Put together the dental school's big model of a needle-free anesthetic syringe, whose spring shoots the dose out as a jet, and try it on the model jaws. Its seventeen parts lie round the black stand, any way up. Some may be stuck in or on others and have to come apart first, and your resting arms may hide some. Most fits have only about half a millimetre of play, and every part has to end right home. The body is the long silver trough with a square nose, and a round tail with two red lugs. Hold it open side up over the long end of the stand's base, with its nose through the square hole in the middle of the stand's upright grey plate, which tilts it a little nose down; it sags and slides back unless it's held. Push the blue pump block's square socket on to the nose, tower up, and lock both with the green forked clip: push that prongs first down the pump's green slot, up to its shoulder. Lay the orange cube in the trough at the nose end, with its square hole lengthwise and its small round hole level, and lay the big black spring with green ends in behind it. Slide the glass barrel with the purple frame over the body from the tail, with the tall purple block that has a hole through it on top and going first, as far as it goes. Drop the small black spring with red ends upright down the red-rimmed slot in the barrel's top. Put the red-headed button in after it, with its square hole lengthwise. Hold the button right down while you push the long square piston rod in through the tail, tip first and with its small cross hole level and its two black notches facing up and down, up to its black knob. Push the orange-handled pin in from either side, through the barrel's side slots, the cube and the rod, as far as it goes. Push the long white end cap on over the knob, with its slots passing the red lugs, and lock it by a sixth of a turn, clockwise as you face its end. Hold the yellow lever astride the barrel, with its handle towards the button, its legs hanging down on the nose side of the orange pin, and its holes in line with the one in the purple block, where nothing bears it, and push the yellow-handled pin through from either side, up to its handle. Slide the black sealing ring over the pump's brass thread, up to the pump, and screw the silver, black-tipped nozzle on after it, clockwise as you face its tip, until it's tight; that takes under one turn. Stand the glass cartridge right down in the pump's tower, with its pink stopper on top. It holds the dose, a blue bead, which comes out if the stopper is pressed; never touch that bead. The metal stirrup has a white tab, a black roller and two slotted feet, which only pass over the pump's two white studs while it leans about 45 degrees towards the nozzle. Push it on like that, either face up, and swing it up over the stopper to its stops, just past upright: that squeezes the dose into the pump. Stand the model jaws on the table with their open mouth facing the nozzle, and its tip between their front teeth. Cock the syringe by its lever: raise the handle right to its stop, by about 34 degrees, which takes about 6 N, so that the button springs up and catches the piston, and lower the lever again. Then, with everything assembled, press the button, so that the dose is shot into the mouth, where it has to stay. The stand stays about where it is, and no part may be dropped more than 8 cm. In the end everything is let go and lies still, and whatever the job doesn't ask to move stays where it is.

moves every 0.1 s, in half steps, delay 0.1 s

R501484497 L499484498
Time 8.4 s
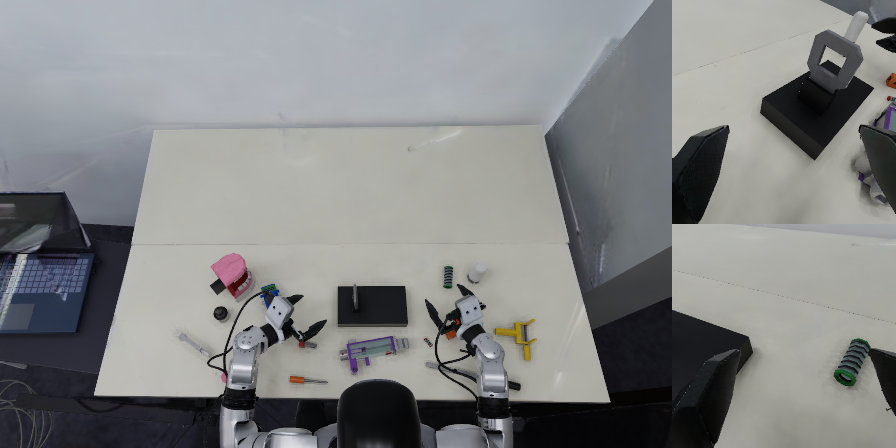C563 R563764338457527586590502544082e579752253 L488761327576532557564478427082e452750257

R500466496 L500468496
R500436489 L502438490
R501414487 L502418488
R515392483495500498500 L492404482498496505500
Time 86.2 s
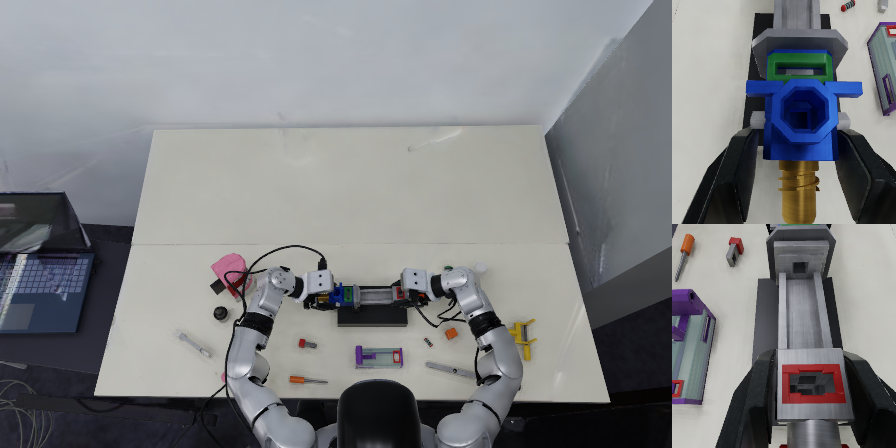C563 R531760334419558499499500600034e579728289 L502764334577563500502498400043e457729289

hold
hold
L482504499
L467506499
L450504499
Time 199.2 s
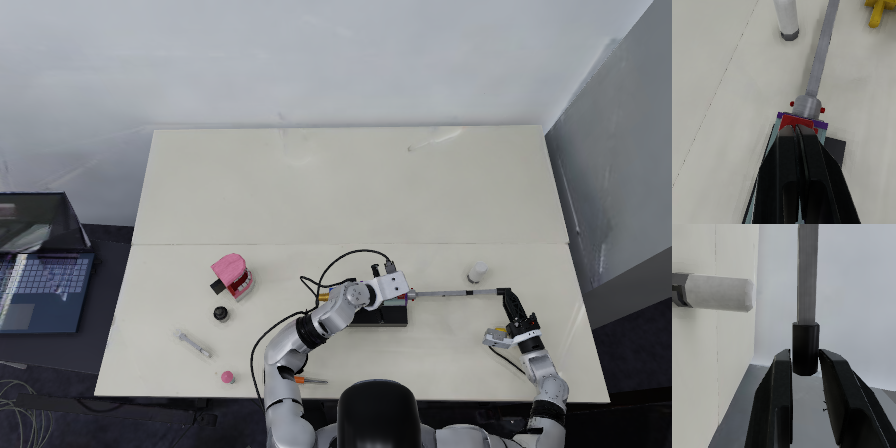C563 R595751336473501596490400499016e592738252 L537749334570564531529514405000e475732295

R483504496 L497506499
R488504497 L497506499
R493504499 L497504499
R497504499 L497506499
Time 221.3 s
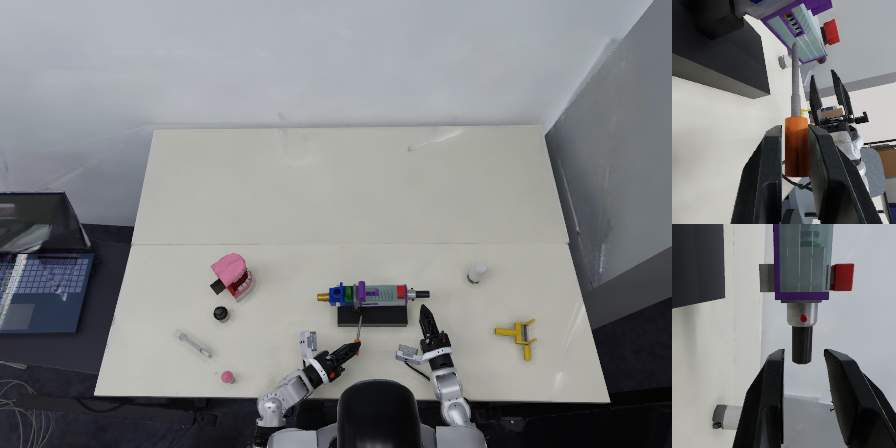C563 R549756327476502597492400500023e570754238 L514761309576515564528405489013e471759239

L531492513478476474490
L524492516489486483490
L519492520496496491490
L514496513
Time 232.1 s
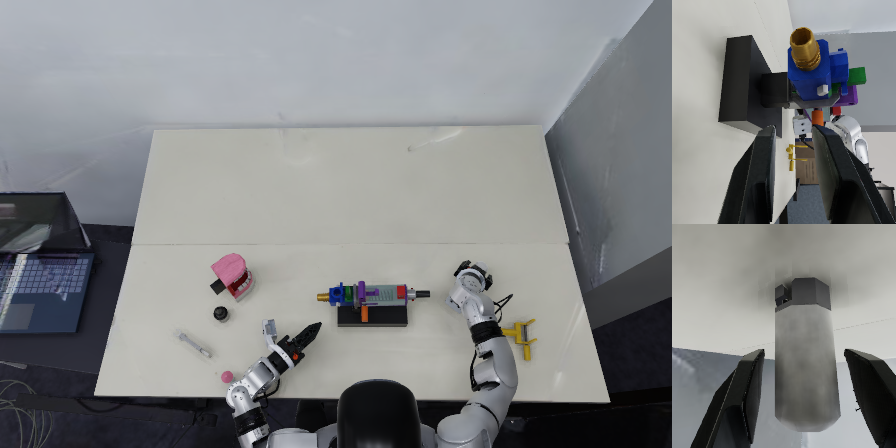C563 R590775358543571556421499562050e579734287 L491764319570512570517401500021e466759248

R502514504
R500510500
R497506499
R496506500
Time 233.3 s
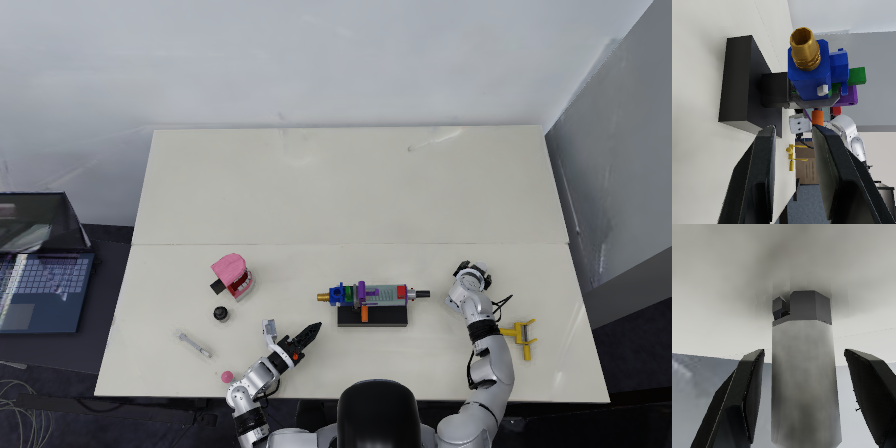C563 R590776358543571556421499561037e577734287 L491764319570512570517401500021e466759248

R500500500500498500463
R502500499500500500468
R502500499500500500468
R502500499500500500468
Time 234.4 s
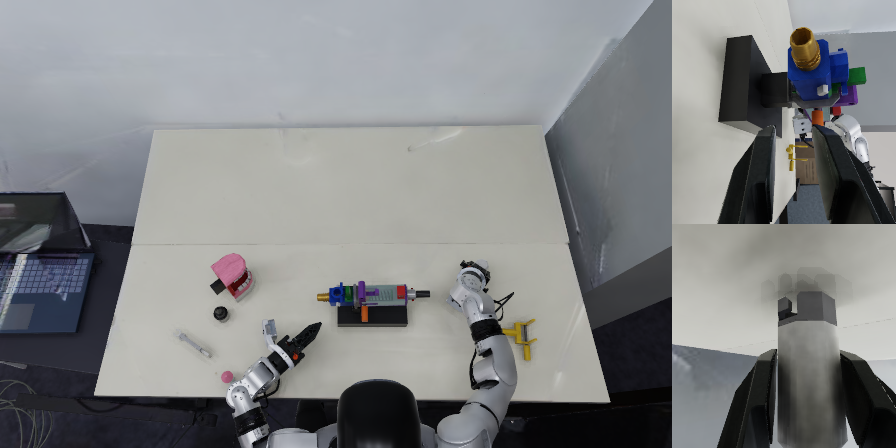C563 R590772358543570557420500560033e579733287 L491764319570512570517401500021e466759248

R493488503
R496494502
R498496501
R496496502
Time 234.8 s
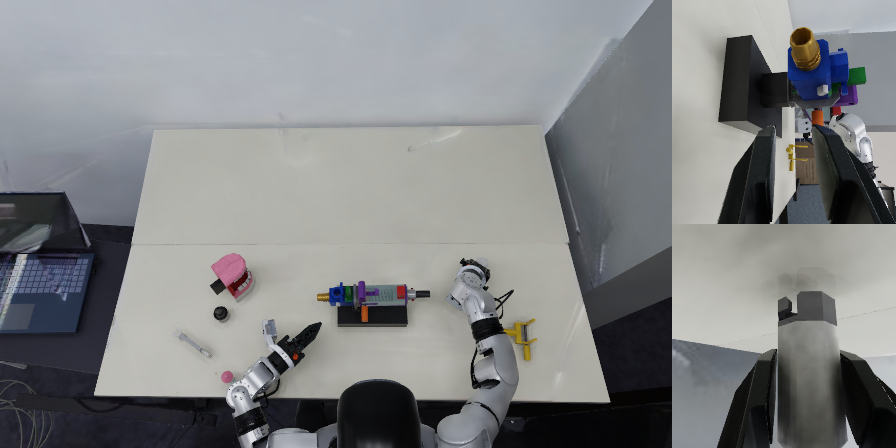C563 R589771359543570557420500560033e579732287 L491764319570512570517401500021e466759248

R499496503
hold
hold
hold
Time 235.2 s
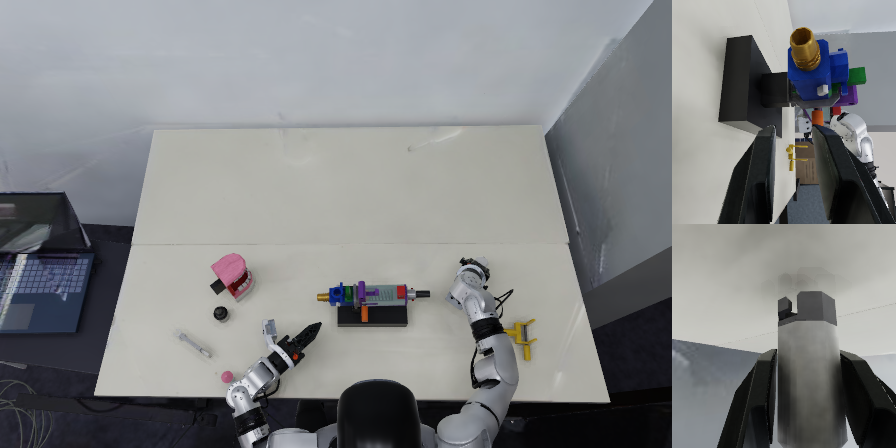C563 R589771359542571557420499560033e579732287 L491764319570512570517401500021e466759247

hold
R495490489500498511490 L504502483
R489482479500498522490 L509506466
R474474465500494537490 L514504451
R461472460501494548490 L518504445
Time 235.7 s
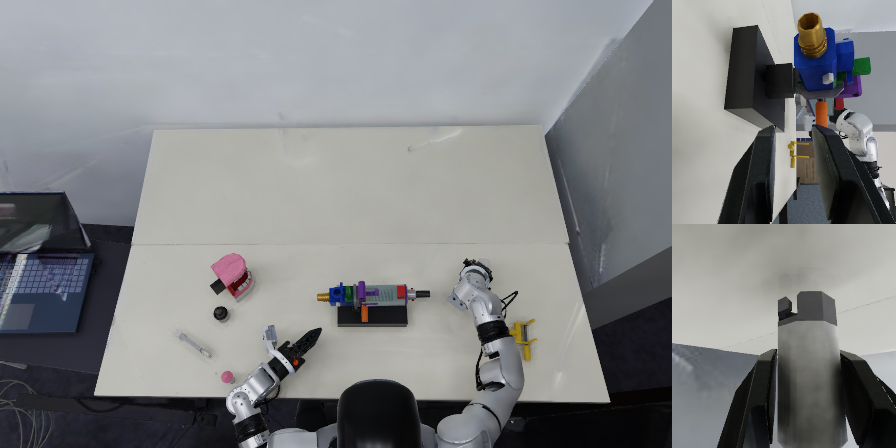C563 R588768356535575557421491561033e583732284 L492765313570513570517401502021e468759243

R452470459502492562490 L515502453
R448468463503494573490 L512500462
R453474470502492582490 L507498480
R460478478504492585490 L505498491
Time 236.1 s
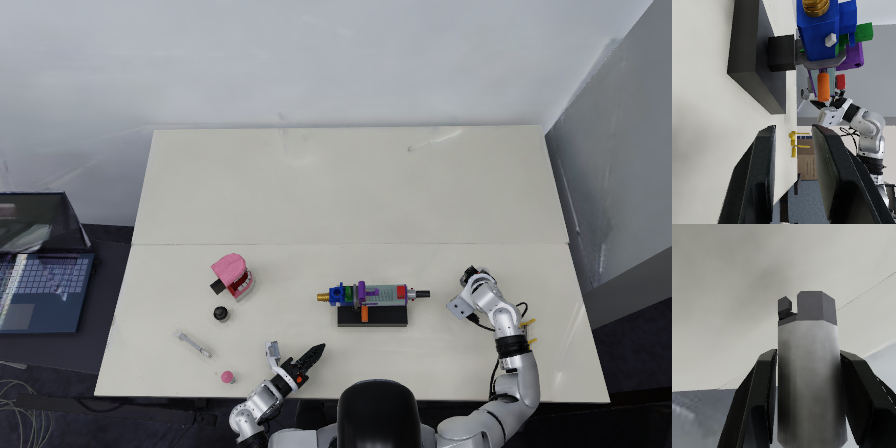C563 R581764349502582557429461559033e588731278 L494766306570513570517401501021e470758237

R467482479504494587490
R474484479502494586490
R470482476503494584490 Le492496497
R468482470503494579490 Le491496495
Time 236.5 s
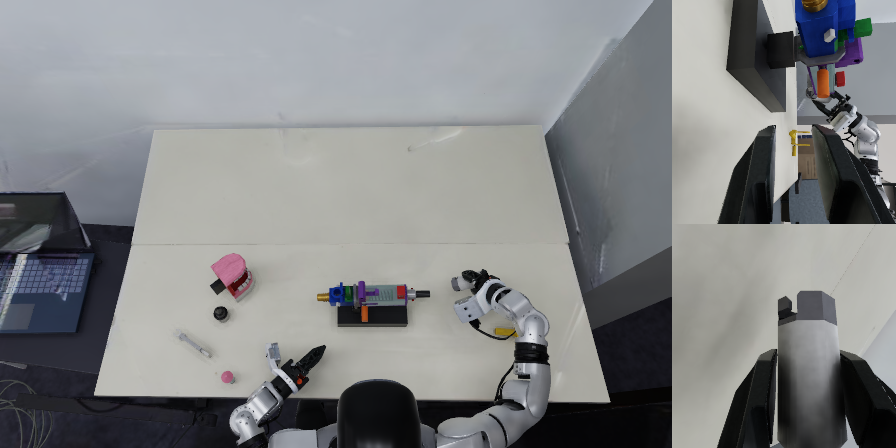C563 R577761345462572557455431557033e590732275 L494766306570513570517402500021e470758236

R454478467504496570490
R447480466503496564490
R443482468502496551490
R443478472505496542490
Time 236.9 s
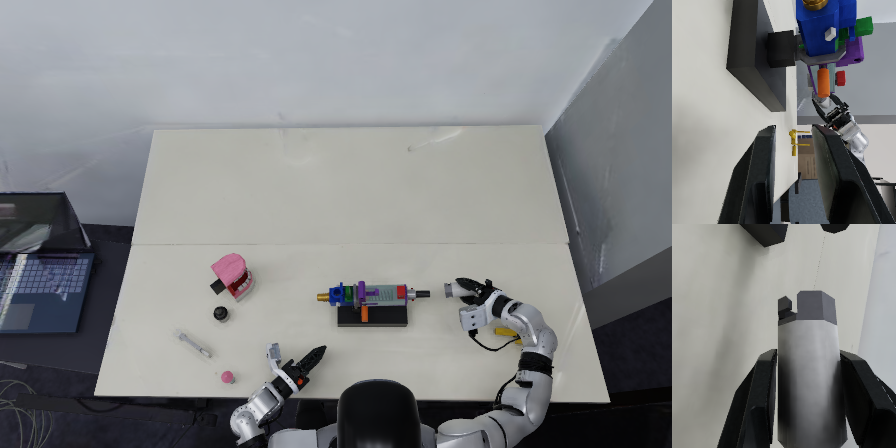C563 R568759340437552557483419555033e590735271 L494766306570512570517401500021e470758235

R452486483504498524490
R462490492503500512490
R480494498
R490498498
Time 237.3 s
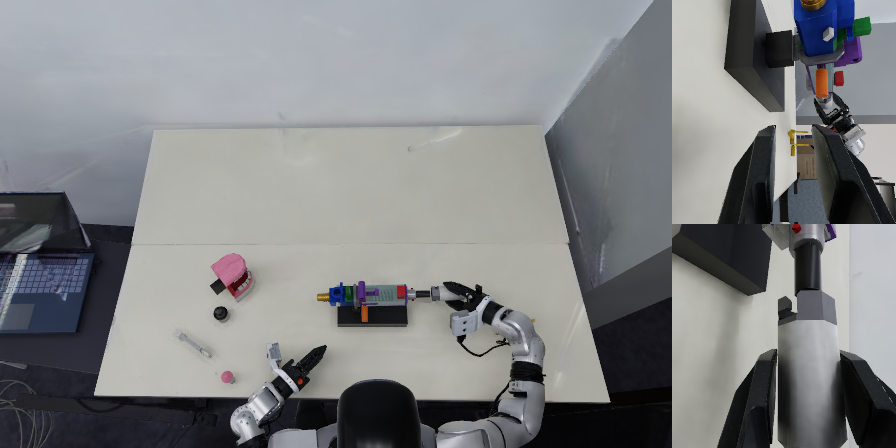C563 R561757338431545557491416554033e589739268 L494765306570512570517401500021e470758235

R499502498
R498504496
R500504496
R500504496
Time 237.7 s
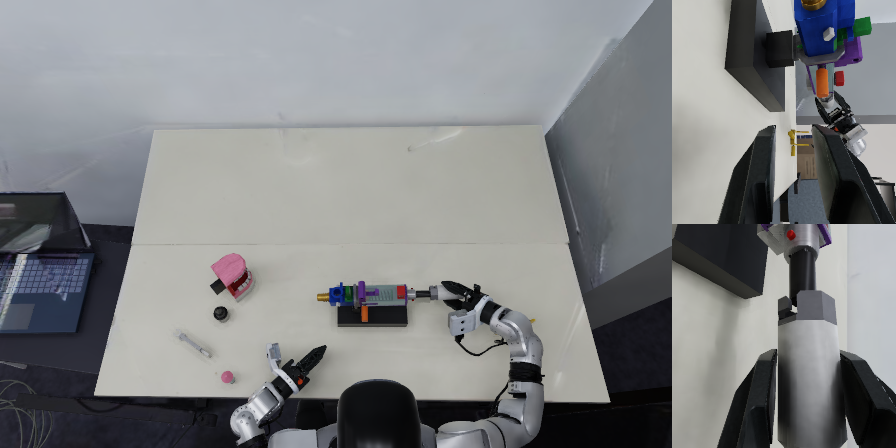C563 R561757338431544558491416554033e589739268 L494765306570512570517401500021e470758235

hold
hold
hold
hold
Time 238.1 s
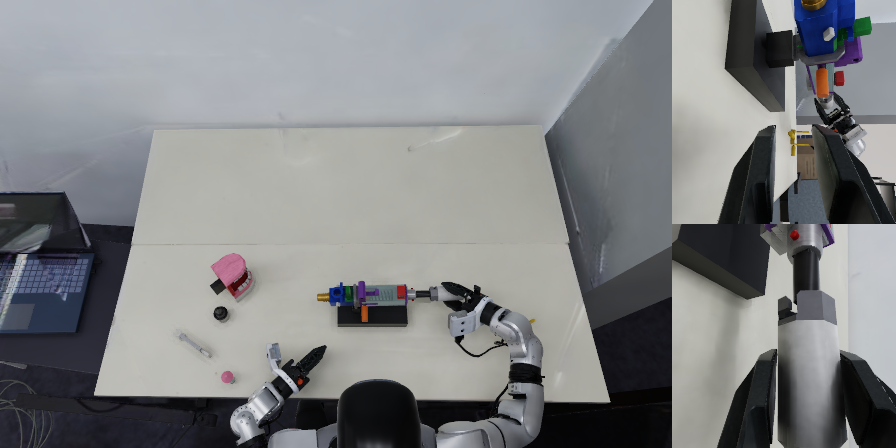C563 R561757338431544558491416554033e589739267 L494765306570512570517401500021e470758235

R494500500
R487498501499500503490
R484500503
R483502501
R485504500
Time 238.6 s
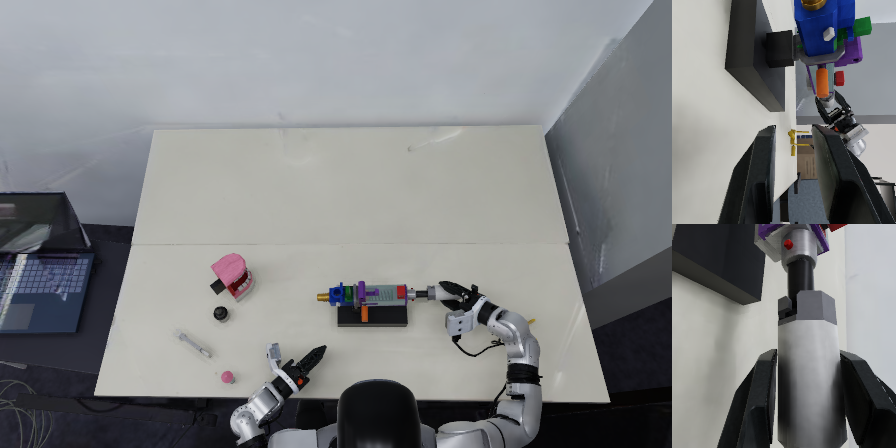C563 R559756338431543558493416554033e588740267 L494765306570512570517401500021e470758235

R484506498
R484508498
R487506499
R487506499
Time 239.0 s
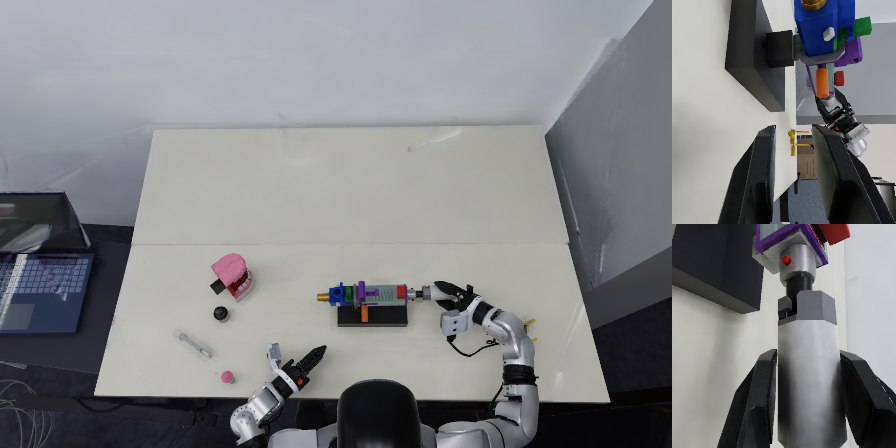C563 R556757338431543558493416554033e588741267 L494765306570512570517401500021e470758235

R486506497
R488506498
R487506499
R484508498
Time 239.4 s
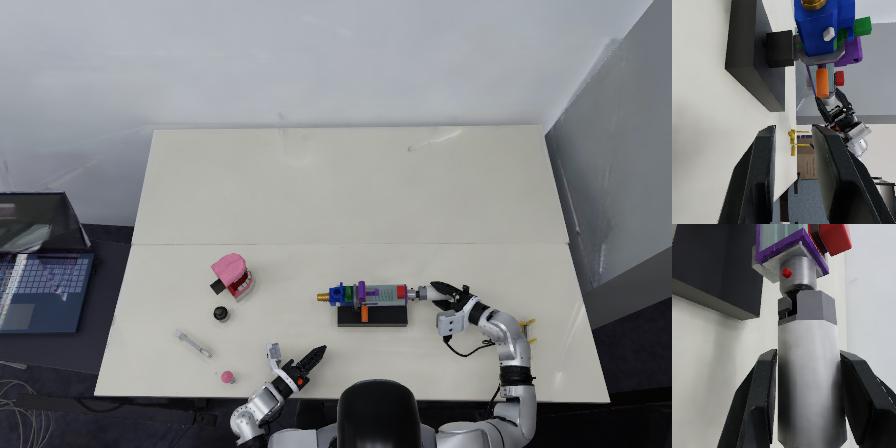C563 R554757338431543558493416554033e587742266 L494765306570512570517401500021e470758235

R486506497
R493506499
R496506500
R497506499
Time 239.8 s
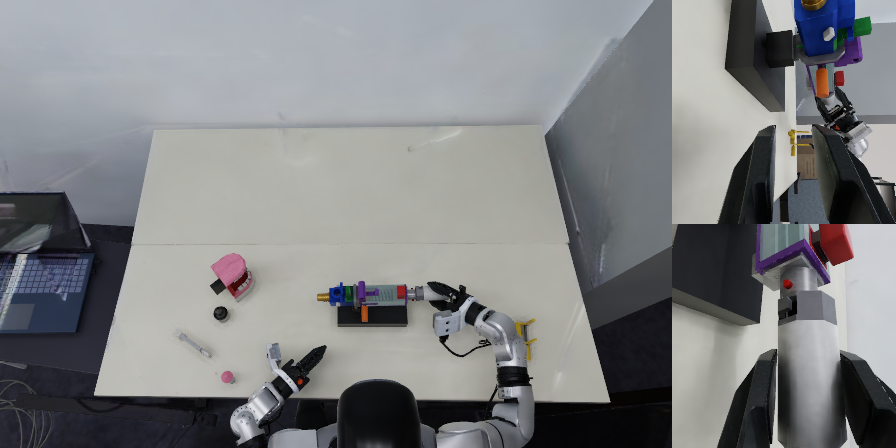C563 R553757338431543558493416554033e587742266 L494765306570512570517401500021e470758235

R497504499
R497504499
hold
hold
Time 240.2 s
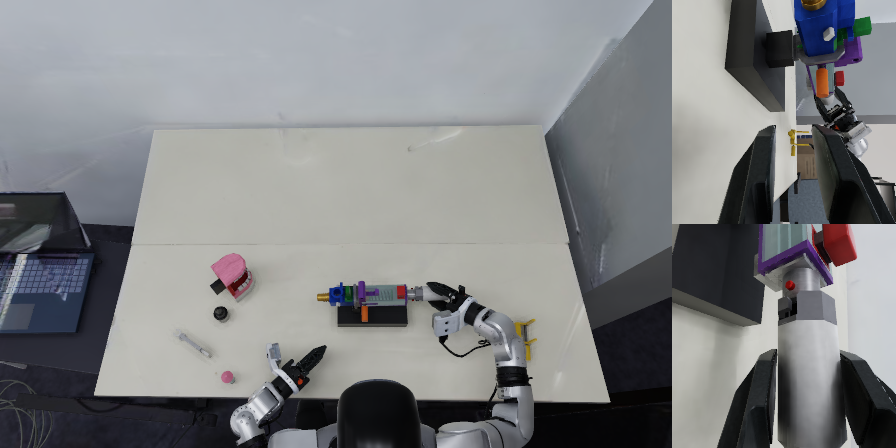C563 R552757338431543558493416554033e587743266 L494765306570512570517401500021e470758235

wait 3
R498500501
R494500502
R492500501
R489500500
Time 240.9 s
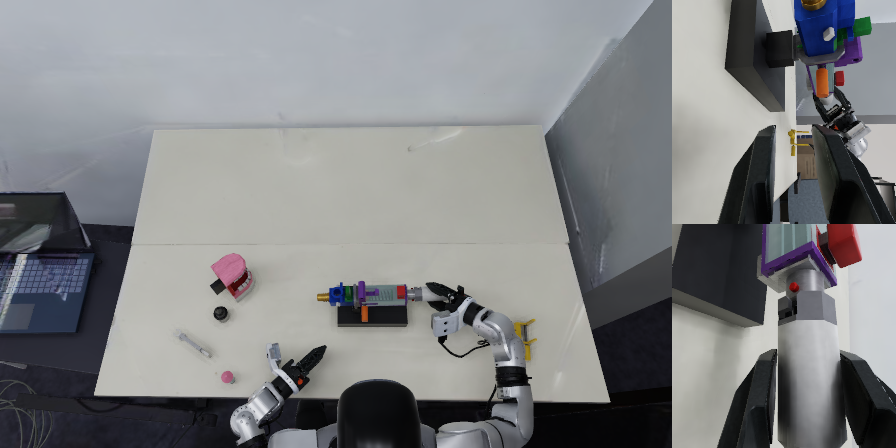C563 R552758338431544557493417555033e586743266 L494765306570512570517401500021e470758235

R491500499
R494500500
R496500500
R494500500
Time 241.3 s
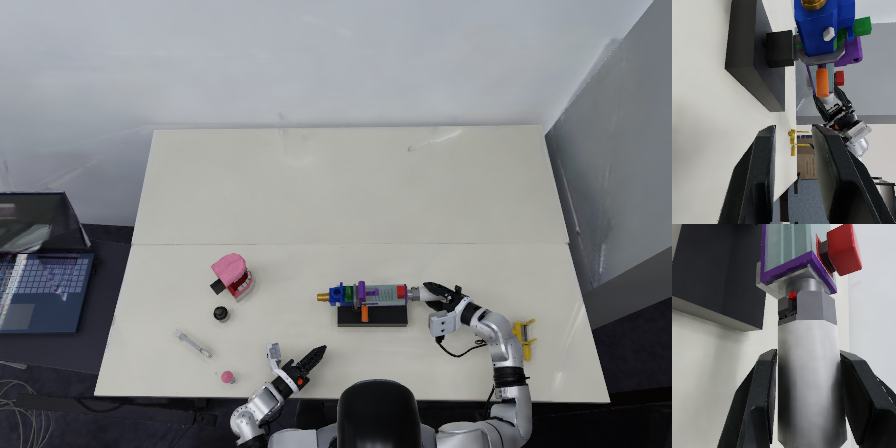C563 R551758338431544558492416554033e586743266 L494765306570512570517401500021e470758235

R491502499
R489502500
R500500500
R500500500500500500490
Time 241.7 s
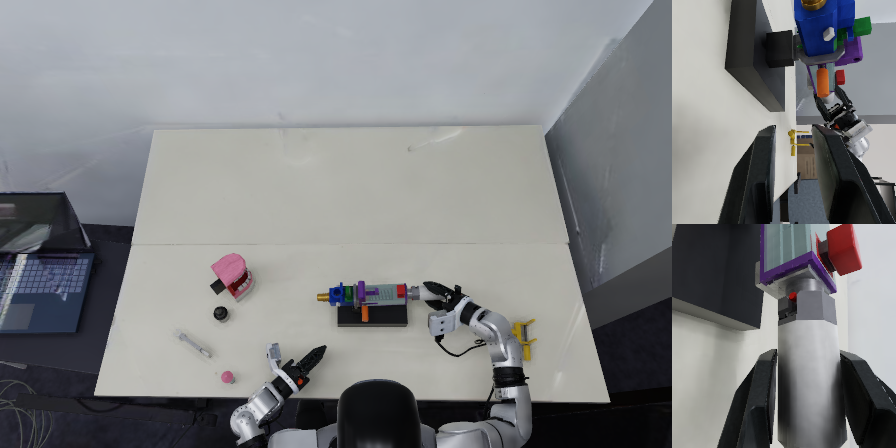C563 R551757338432544558493416554033e586743266 L494765306570512570517401500021e470758235

hold
hold
hold
R500500500
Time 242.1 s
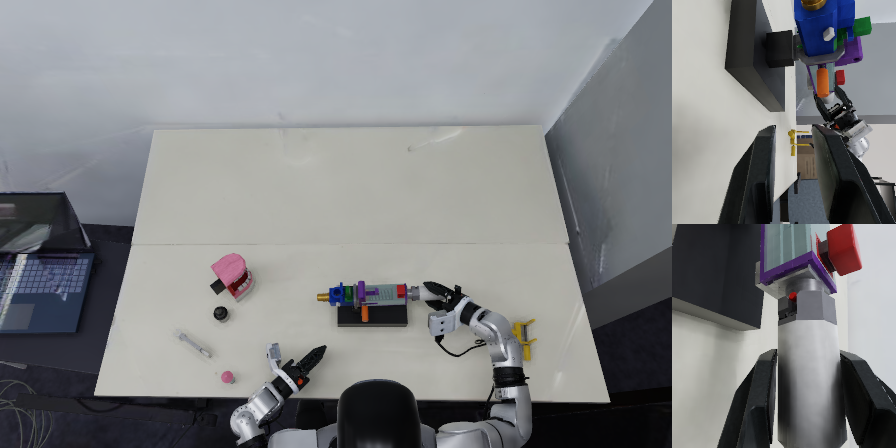C563 R551757338432544558492416554033e586743266 L494765306570512570517401500021e470758235

R501500497498498501490
hold
R499500498
R496498500
R494498500
R493498499
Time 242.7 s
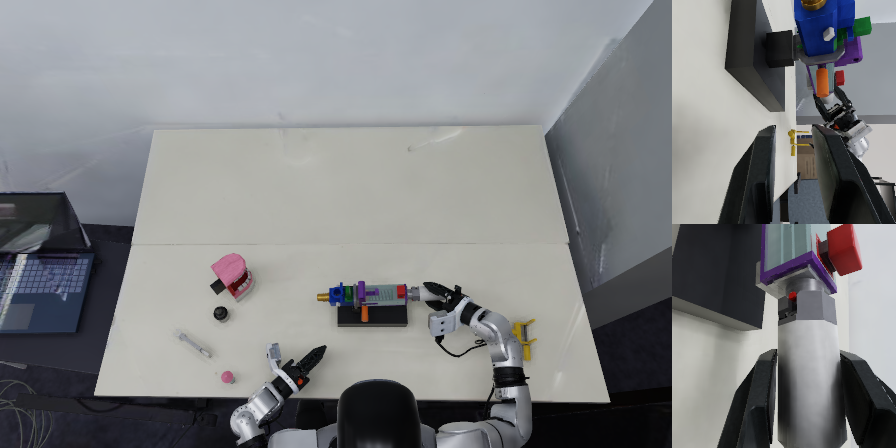C563 R551758338431544558492417555033e586743266 L494765306570512570517401500021e470758235

R491498499
R487500499
R484502498
R480502500
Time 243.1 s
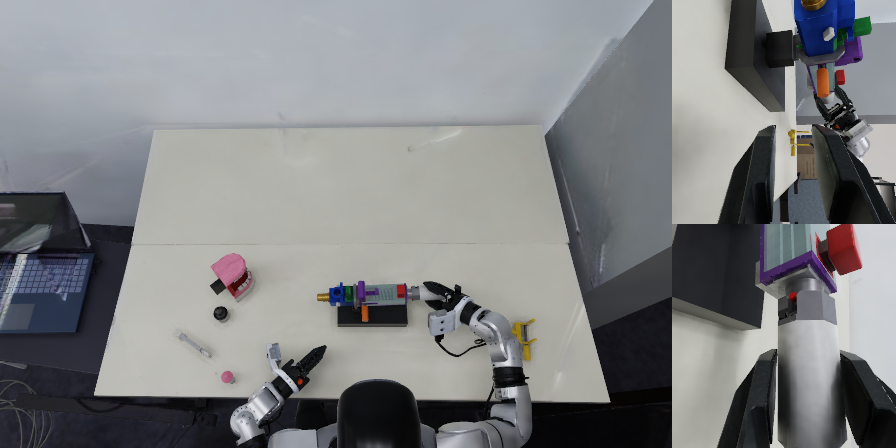C563 R551757338432545558492417555033e586743266 L494765306570512570517401500021e470758235

R500500500500500500490
R500500500
hold
hold
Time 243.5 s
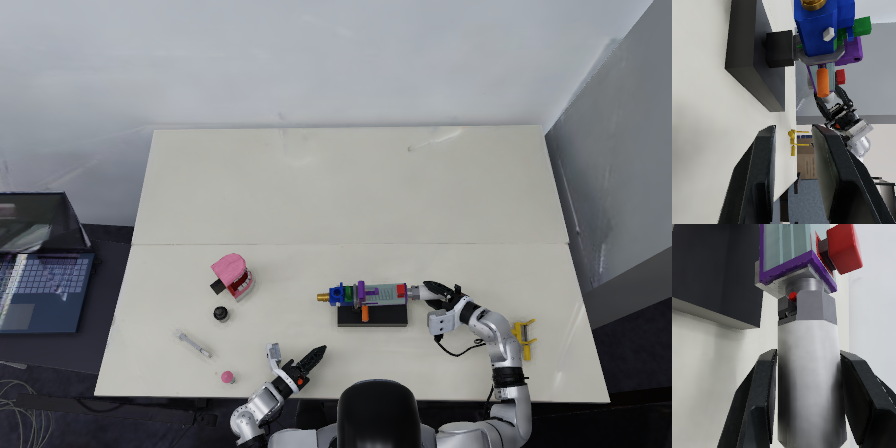C563 R551757338433545559492417555033e586743266 L494765306570512570517401500021e470758235

R499498498500496500490
R502496499499494498490
R502496499
R502496499
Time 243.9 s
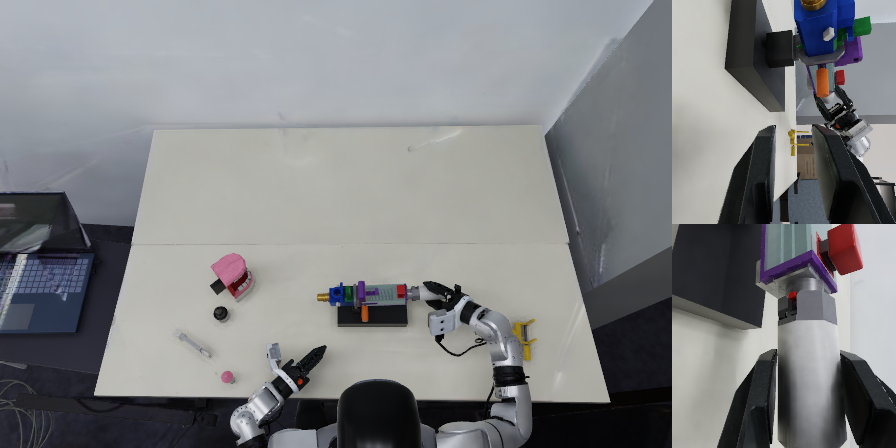C563 R551757338432546557490417555033e586743267 L494765306570512570517401500021e470758235

R502494499
R500494500
R500494500
R501494502
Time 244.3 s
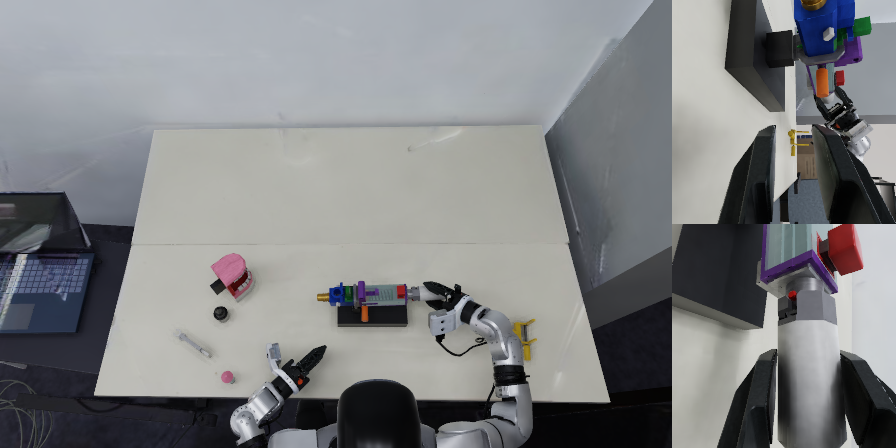C563 R551758338432546556490417555033e586743267 L494765306570512570517401500021e470758235

R501494502
R501496502
hold
hold
hold
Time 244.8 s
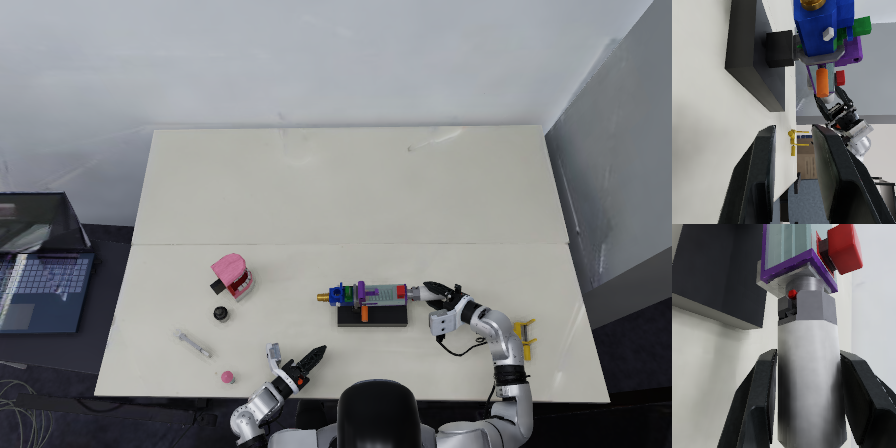C563 R551757338431546556490417555033e586742267 L494765306570512570517401500021e470758235

R500498500
R499498498504502498490
R497500499
R495502498
R496502500
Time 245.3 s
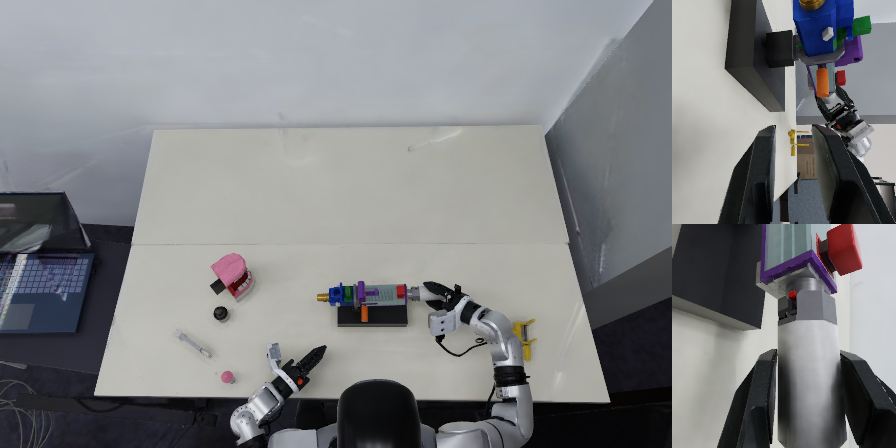C563 R551757338432546557490417554033e587743266 L494765306570512570517401500021e470758235

R495502498
R493502499
R490502498
R487504499
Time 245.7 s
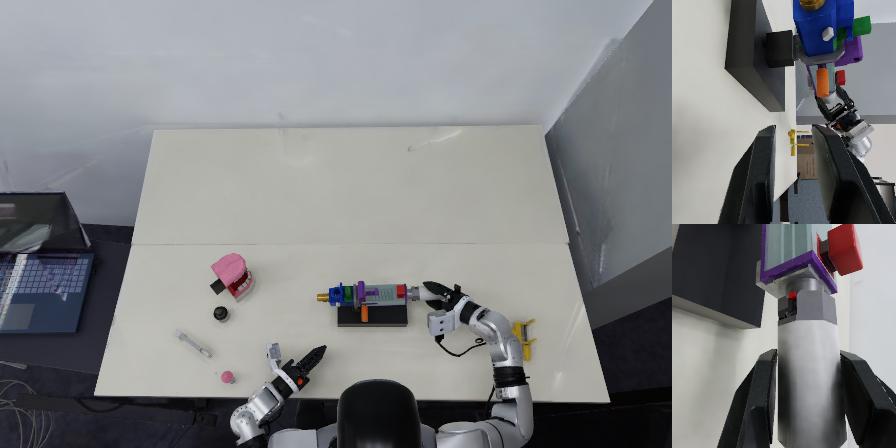C563 R551757338433546558490417554033e586743266 L494765306570512570517401500021e470758235

R482504499
R480504498
R500500500500500500490
hold
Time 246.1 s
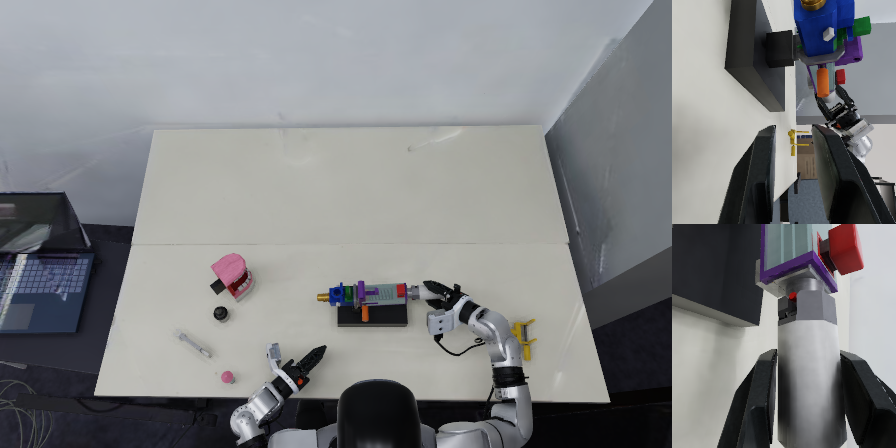C563 R551757338434546559490417554033e586743266 L494765306570512570517401500021e470758235

hold
hold
hold
R500500500
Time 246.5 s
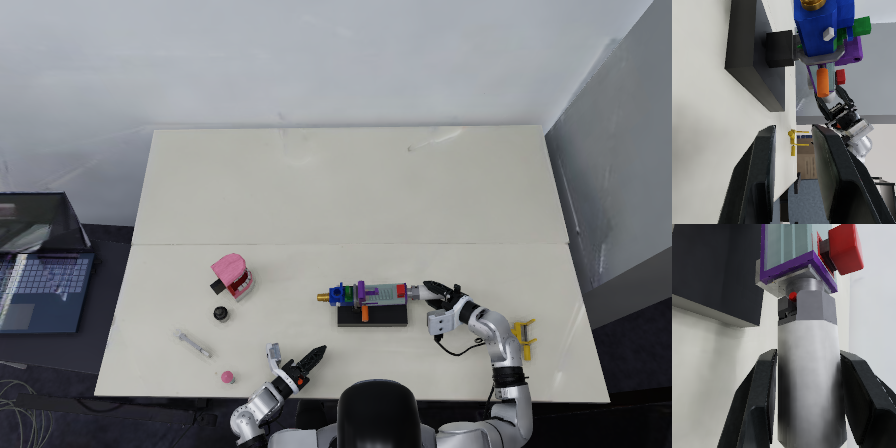C563 R551757338433546559490417554033e586743266 L494765306570512570517401500021e470758235

R503500501502496504490
hold
hold
hold
hold
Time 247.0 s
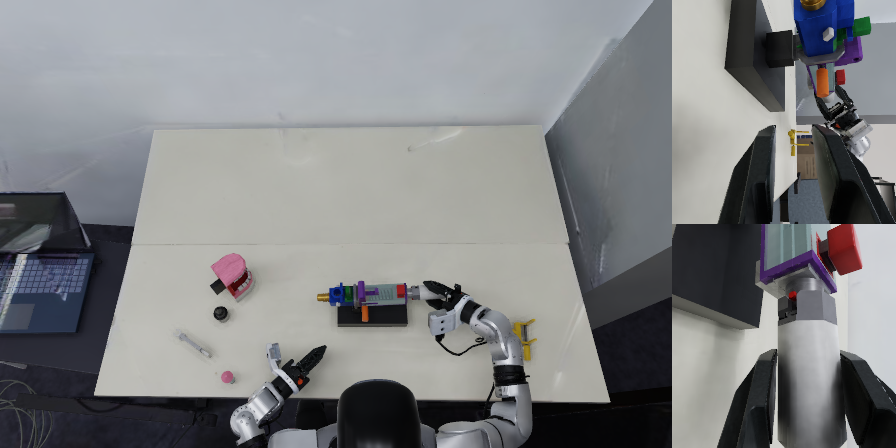C563 R551757338432545558490416554033e586743267 L494765306570512570517401500021e470758235

hold
R501500502501502497490
R501500502503504497490
R499500503
R496500502502500499490
R494502500
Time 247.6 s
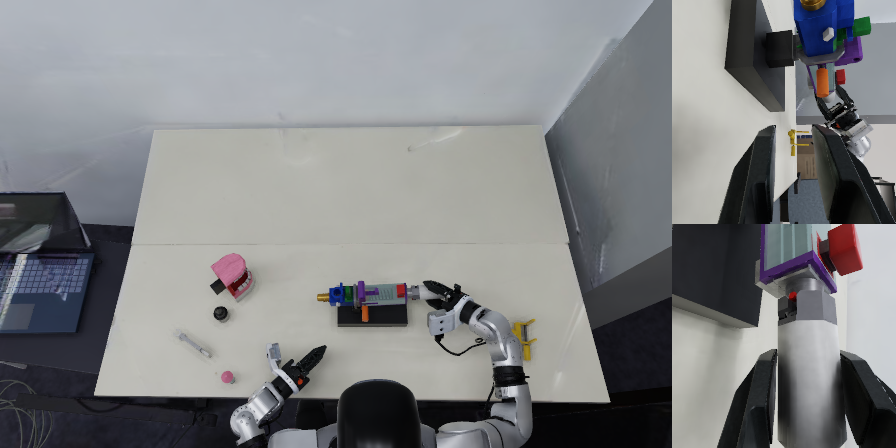C563 R551757339433545559490416553033e586743267 L494765306570512570517401500021e470758235

R494502500
R492502501
R489502500
R487502499
R482502499
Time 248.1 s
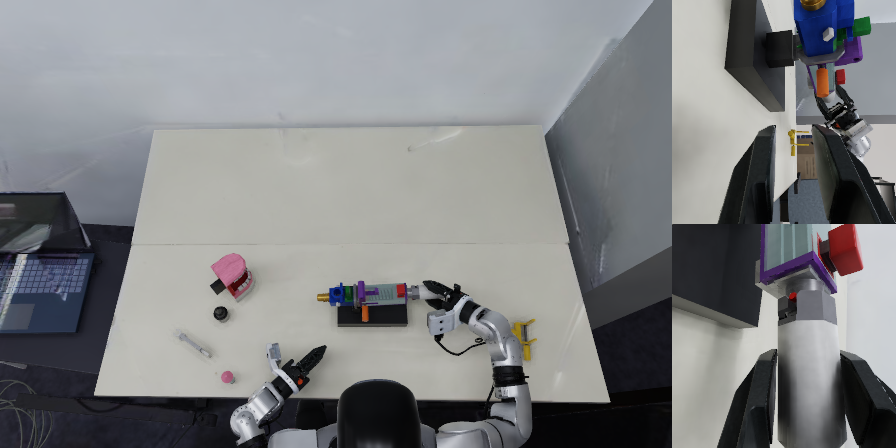C563 R551757339433545559490416553033e586743267 L494765306570512570517401500021e470758235

R500500500500500500490
hold
hold
hold
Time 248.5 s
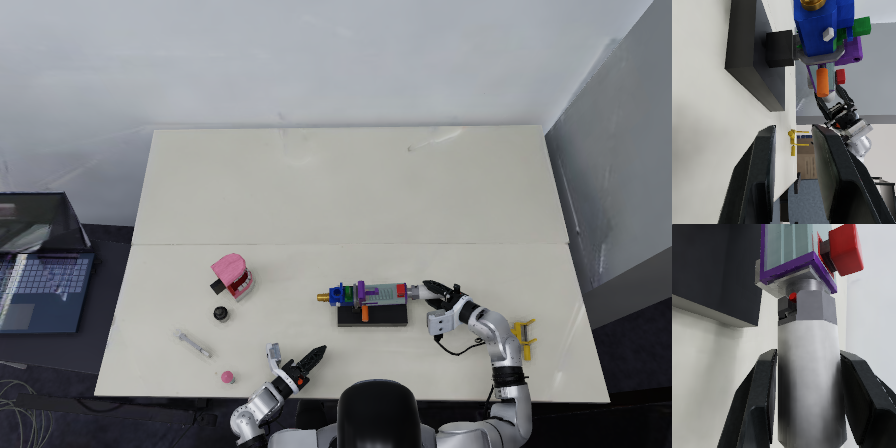C563 R550757339433545559490416553033e586743266 L494765306570512570517401500021e470758235

hold
R499500498
R503500497503500501490
R503500497
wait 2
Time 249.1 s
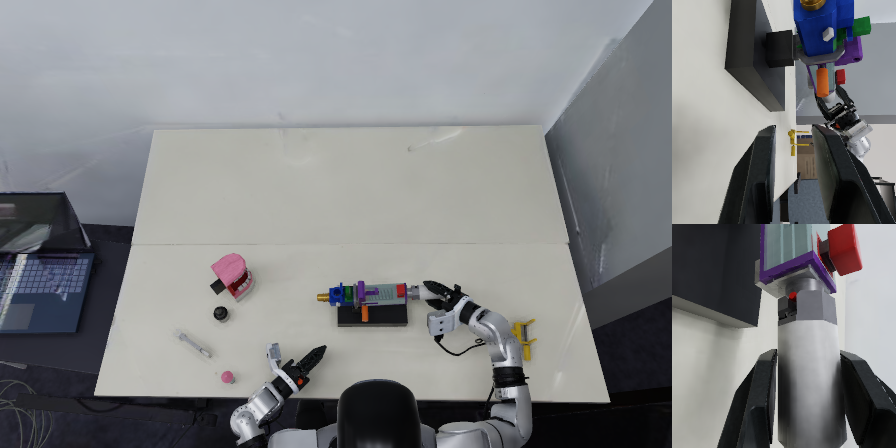C563 R551757338433544559490415552033e586743266 L494765306570512570517401500021e470758235

hold
hold
hold
hold
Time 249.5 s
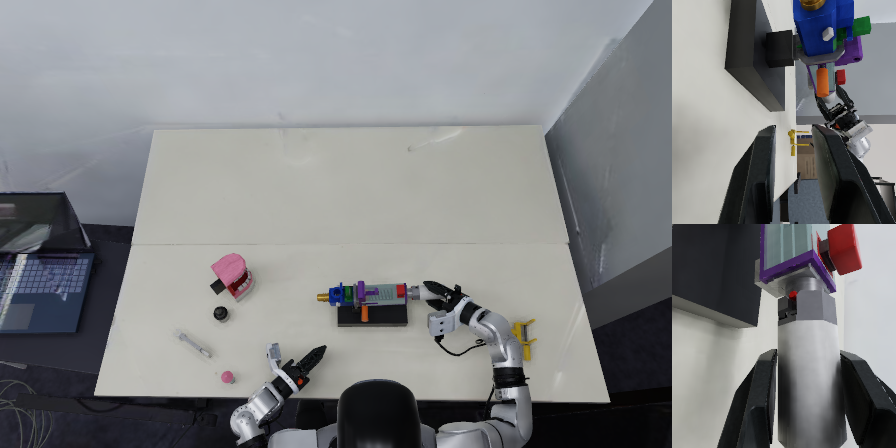C563 R551757338433544560491415552033e586743266 L494765306570512570517401500021e470758235

hold
R500500500503500497490
R497500499
R493500499
R493500499
R493500499
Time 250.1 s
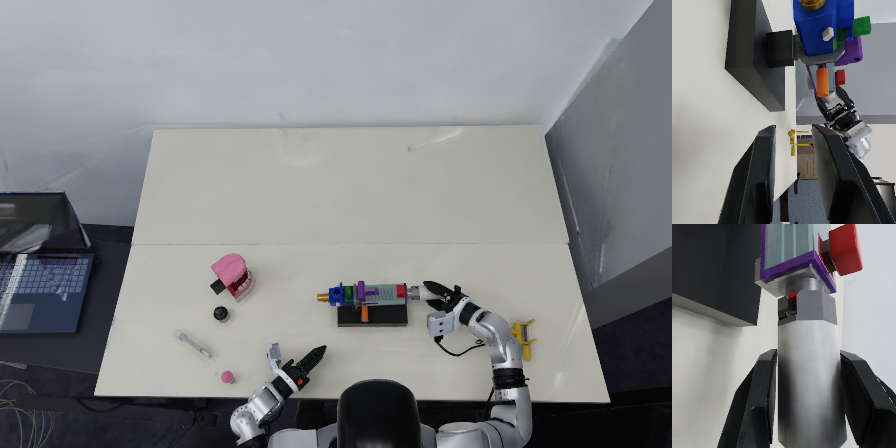C563 R550757338433544560490414551033e586743266 L494765306570512570517401500021e470758235

R493502499
R491502499
R489502500
R487502499
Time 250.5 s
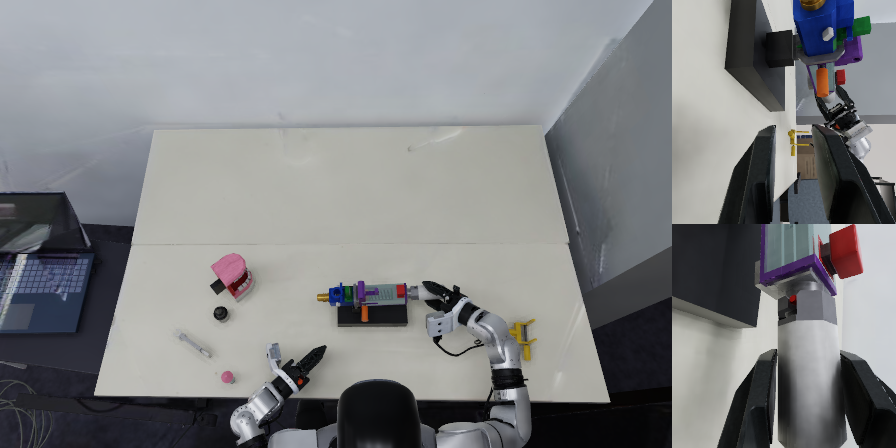C563 R550757338433544561490414551033e586744265 L494765306570512570517401500021e470758235

R485502500
R486502502
R489502500
R494500500
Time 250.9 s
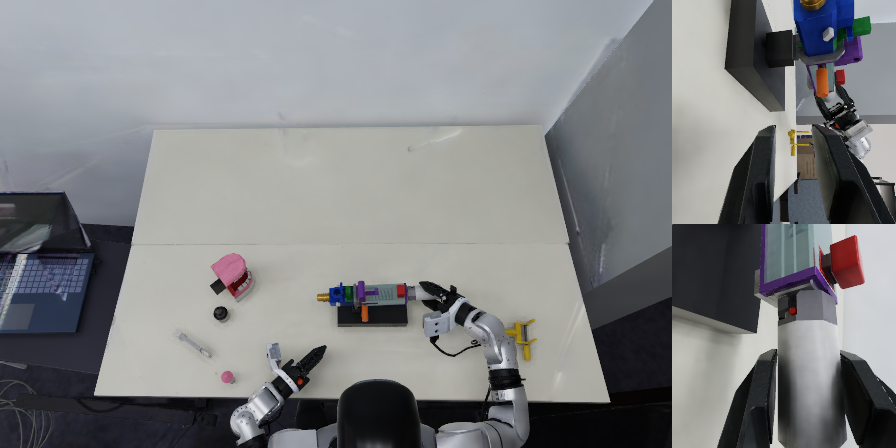C563 R548757338433544561490414551033e585744266 L494765306570512570517401500021e470758235

R496500500
R496500500
R496500500
R496500500
R496500500
R496500500
R496502500492498501490
R495502498486500502490
R497504497479500502490
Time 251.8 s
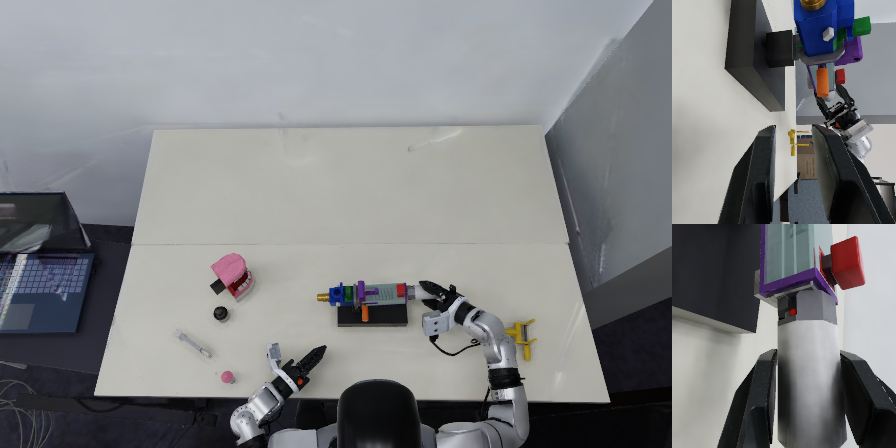C563 R548757339434546559489416553033e585744266 L494765306570512570517401500021e470758235

R497504497477502503490
R497504497470502502490
R498504494461504501490
R498506494457504501490
